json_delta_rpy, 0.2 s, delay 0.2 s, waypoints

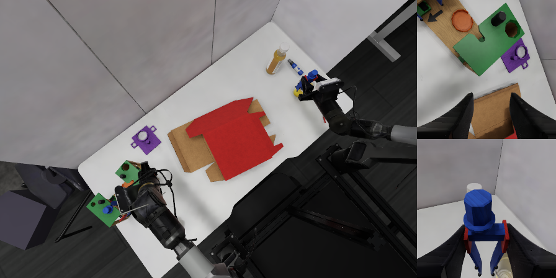R 337 -341 223, 88 -39 -29, -39 -92 5, 43. L 401 342 247, 38 1 -93, 84 -42 34, 41. Camera 280 197 948, 15 -13 -98, -62 -78 1

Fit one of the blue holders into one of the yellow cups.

{"right": {"position": {"x": -3.7, "y": -54.3, "z": -8.2}, "rotation": {"roll": 3.1, "pitch": 1.3, "yaw": -11.6}, "grip": 0.00}, "left": {"position": {"x": 5.2, "y": 72.3, "z": 0.4}, "rotation": {"roll": 13.8, "pitch": 1.7, "yaw": 0.1}}}
